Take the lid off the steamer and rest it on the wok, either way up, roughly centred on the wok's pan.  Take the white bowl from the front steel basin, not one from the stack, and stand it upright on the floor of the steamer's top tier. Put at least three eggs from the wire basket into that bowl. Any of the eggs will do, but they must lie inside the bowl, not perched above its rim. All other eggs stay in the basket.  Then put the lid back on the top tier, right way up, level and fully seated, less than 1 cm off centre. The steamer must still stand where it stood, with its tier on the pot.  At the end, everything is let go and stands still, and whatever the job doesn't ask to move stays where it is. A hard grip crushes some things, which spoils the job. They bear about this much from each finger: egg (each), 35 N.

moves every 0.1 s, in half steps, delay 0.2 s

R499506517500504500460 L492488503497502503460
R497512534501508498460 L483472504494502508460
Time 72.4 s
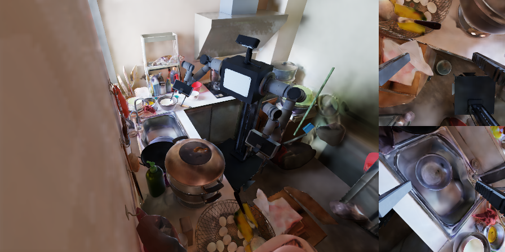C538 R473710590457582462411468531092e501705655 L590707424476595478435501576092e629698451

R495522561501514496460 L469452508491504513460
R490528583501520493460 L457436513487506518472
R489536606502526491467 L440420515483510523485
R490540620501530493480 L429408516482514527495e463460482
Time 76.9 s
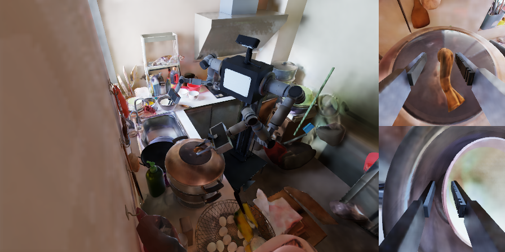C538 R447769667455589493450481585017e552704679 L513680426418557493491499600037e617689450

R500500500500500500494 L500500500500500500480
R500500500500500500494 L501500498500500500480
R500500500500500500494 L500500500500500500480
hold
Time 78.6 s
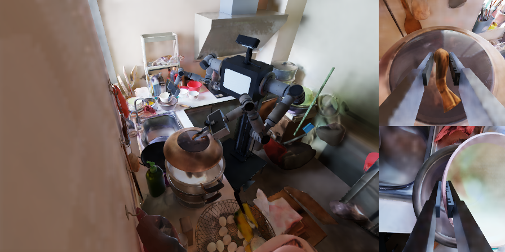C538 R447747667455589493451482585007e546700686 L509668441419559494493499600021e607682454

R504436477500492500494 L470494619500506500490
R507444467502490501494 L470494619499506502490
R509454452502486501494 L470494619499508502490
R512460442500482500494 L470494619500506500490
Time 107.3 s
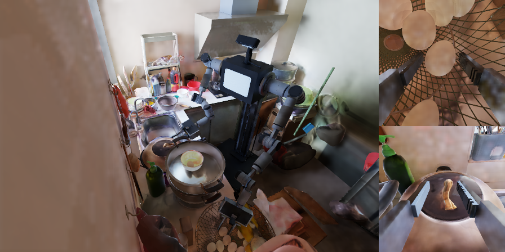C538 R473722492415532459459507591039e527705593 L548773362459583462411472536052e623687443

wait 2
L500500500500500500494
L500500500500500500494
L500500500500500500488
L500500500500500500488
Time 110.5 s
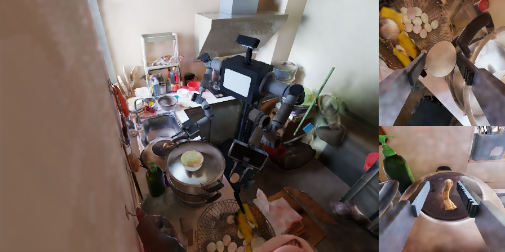C538 R473722492415532459459507591039e527705593 L556692393468590472408477531042e616676441

L410486597509500492500
L410494597509498492500
L408498598509498492500
L407496597509500492500
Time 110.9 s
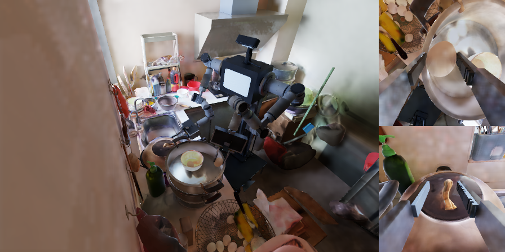C538 R473722492415532459459507591039e527705593 L538688414475594479406481528042e600666450

L412498591506500492500
L420502584505500494500
L436520563507500495500
L448536545505500497500
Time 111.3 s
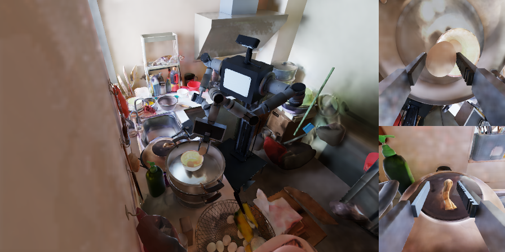C538 R473722492415532459459507591039e527705593 L518689434481597484405485526042e588654462

L464562527
L474582512
L485584503
L494578498
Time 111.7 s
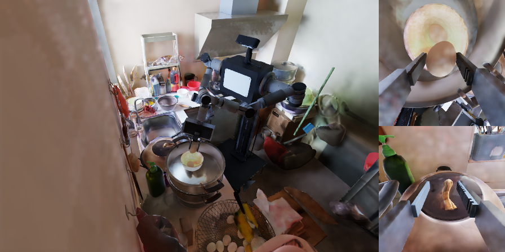C538 R473722492415532459459507591039e527705593 L508699443482598487404486526042e585648469

L498558499
L500540500
L500520500e500500497
Le500492497
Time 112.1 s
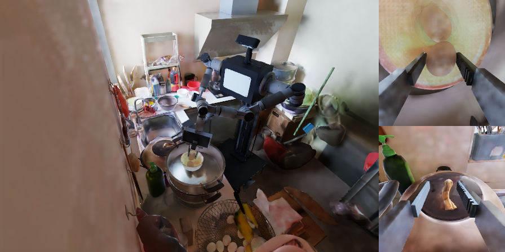C538 R473722492415532459459507591039e527705593 L506714444483598488404487526042e585655470

hold
hold
hold
L501500498501500498514
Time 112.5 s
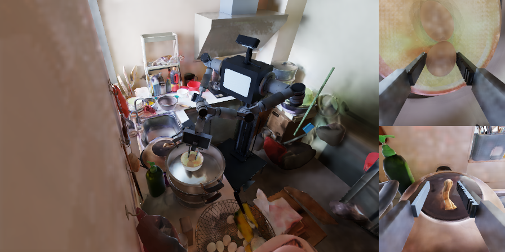C538 R473722492415532459459507591039e527705593 L506715444483598487404487526042e586656470

L500500500501500498509
hold
hold
hold
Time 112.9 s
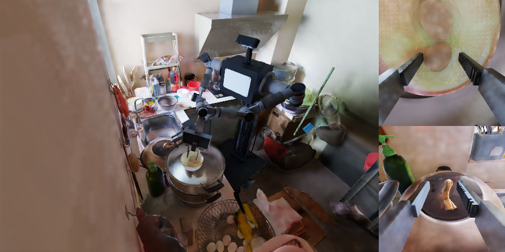C538 R473722492415532459459507591039e527705593 L506715443483598488404487526052e585655470

hold
hold
L504482501
L507464504
L512442502
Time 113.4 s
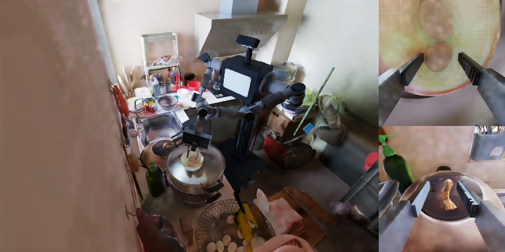C538 R473722492415532459459507591039e527705593 L507715443484598488404487526051e585655470

L517424501
L528426482497498503500
L538436462
L557446436495500503500
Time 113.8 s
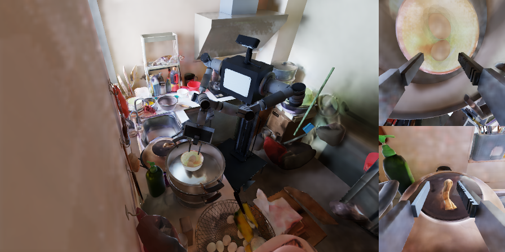C538 R473722492415532459459507591039e527705593 L510701443483598487404487526051e586653468

L572448419490500505500
L584464408488496505500
L590482403489496507500
L593496403488498508500
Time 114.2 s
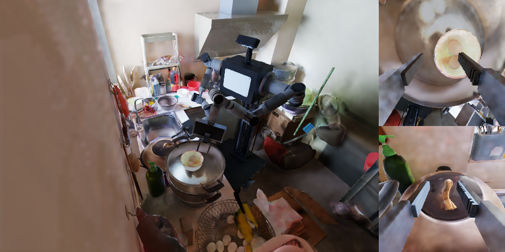C538 R473722492415532459459507591039e527705593 L523689429479596482405485526051e591657459

L594502402485498508500
L593510400486496507500
L592516402486496507500
L583536403485498508500
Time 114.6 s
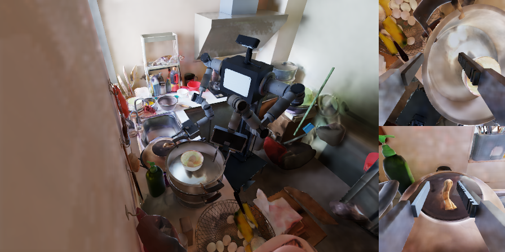C538 R473722492415531459459507591039e527705593 L543687408474592472405481526051e604669448

L575552406485498508500
L559576416486496507500
L544594424489496507500
L526612438490498505500
